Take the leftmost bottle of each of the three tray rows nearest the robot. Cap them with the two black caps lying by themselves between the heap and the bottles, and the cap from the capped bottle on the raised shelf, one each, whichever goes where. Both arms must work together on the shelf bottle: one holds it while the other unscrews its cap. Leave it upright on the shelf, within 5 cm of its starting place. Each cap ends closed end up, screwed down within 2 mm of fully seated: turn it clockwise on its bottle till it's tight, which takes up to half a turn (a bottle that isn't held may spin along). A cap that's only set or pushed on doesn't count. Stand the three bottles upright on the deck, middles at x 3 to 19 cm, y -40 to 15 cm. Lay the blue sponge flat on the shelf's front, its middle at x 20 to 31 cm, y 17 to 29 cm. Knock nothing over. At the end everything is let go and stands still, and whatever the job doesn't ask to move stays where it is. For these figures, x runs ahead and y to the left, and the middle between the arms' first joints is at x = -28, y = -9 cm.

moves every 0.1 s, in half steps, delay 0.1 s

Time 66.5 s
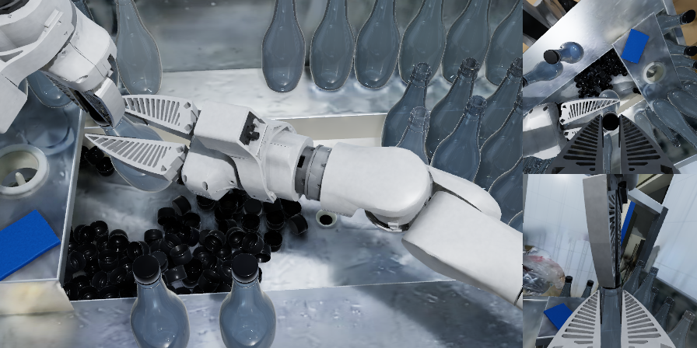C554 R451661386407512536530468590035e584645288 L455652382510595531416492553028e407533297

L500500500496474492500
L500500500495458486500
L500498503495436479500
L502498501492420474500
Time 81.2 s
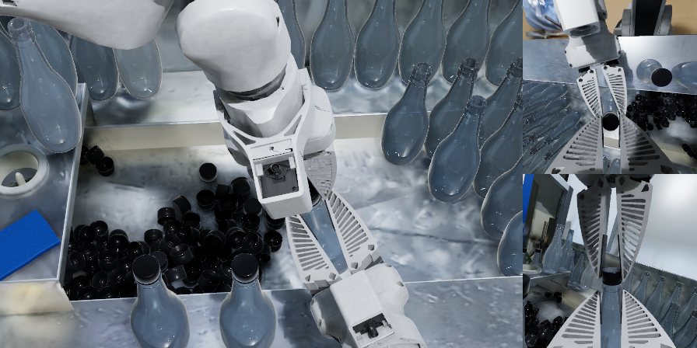C554 R511679373465502594589470534035e592650230 L511669367523596518403524492027e428544314

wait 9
L499502502503510502508
L499502502505520504500
L499500502508536506500
L499500502513548509500
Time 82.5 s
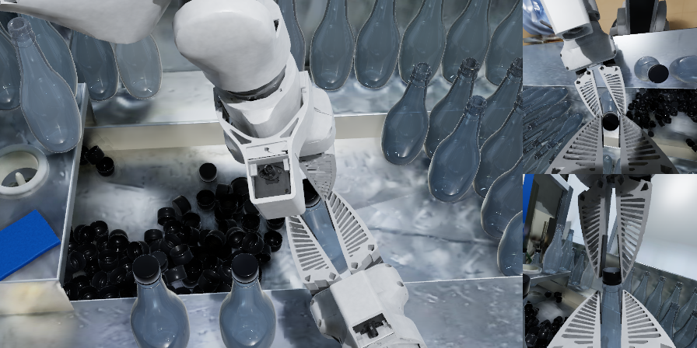C554 R511679373465502594589470534035e592650230 L511669367523596518403522507028e429544314

L497498500513556512500
L497498500515562513500
L497498500515564513500e511506505
L497500500515564513500e508510506
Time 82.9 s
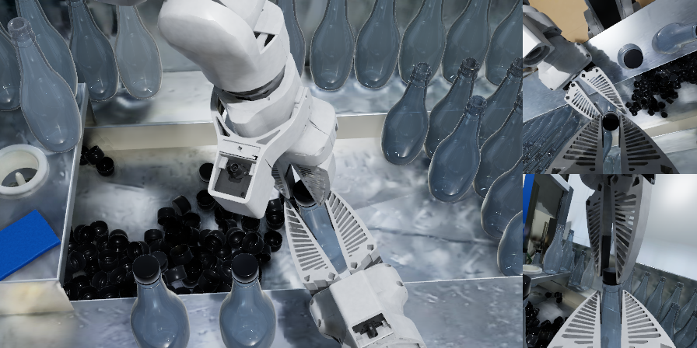C554 R511679373465502594589470534035e592650230 L511669367523596519411513544028e431543315

R503504500 L497504500513562512500
R503506500 L498504499515562513500
R503506500 L498504499513554512500
R503504500 L497504498510546510500
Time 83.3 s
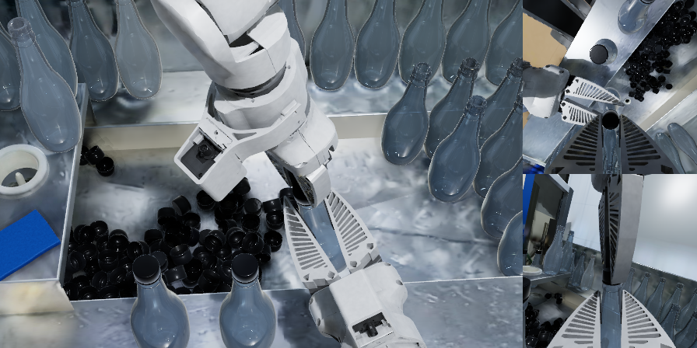C554 R511679373465502594589470534035e592650230 L511668367523595519442498581029e433544315

R503504500 L495502496505528506500
R503504500 L494500498502512504500
L496498499502502501500
L496496499502498501500
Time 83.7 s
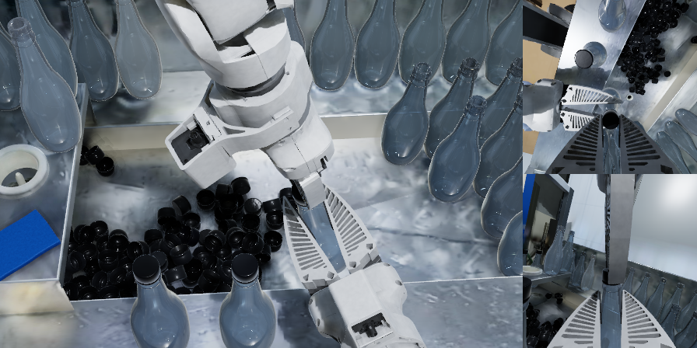C554 R510679373464502593589470534035e592650230 L511668367523596518453495588028e433544315

L497496498
R502504501
R503504502
R503504500
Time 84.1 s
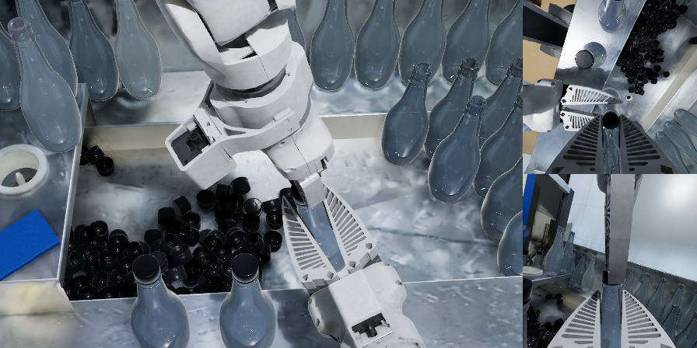C554 R510678373464501593589470535035e592650230 L511668367523596519452494588028e433543315

R502504501
hold
R502504501
R503504500
R503504500
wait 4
L500500500500500500522
L500500500500500500522
L499500502500500500513
L497498500
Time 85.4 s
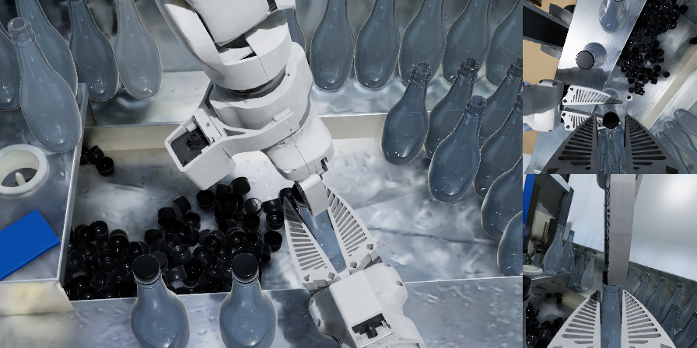C554 R511679373465502594589470534035e592650230 L511668367523596519452494588048e433543315

L496488499
L495478496
R504498491498500503490 L491454491
R509498481494498508490 L487436488
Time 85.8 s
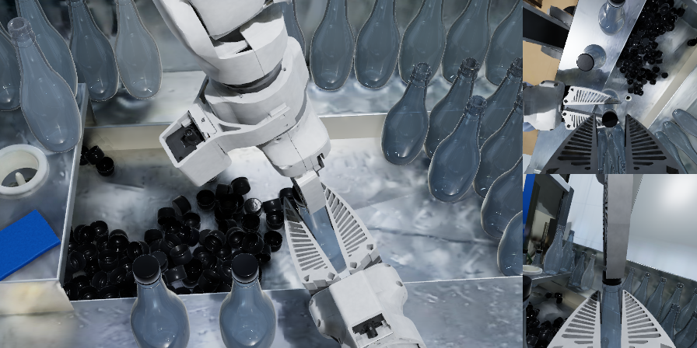C554 R511679372465502594589471534035e594648229 L510664366522596518452494588048e431540313

R519498457487498518490 L484428491
R524498433482496524490 L484430491
R524512423481496526490 L489450495
R524522423482496524490 L494468498
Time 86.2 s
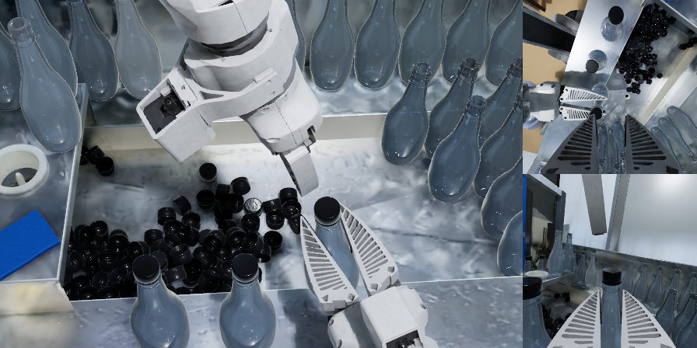C554 R517680362464508593592488537035e598644223 L506651364522596519452494588048e428534309

R515528449488496516490 L500486497
R504528474494498508490 L501494498
R500520493 Le510484493
R495512496 Le511482491
